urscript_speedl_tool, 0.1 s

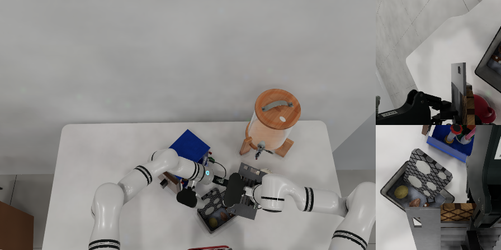R 213 1141 293, 4 96 27, 32 -27 91, 14. L 158 1129 311, 74 67 -6, -60 69 41, 21. Camera 1328, -1 90 44, 100 1 0

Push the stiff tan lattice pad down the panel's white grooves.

speedl(in_tool([0.005, -0.005, 0.002, 0.02, 0.01, 0.01]), a=5) # right
rq_move(255) # right
speedl(in_tool([-0.003, 0.001, -0.001, 0.00, 0.00, 0.00]), a=5) # left
rq_move(164) # left
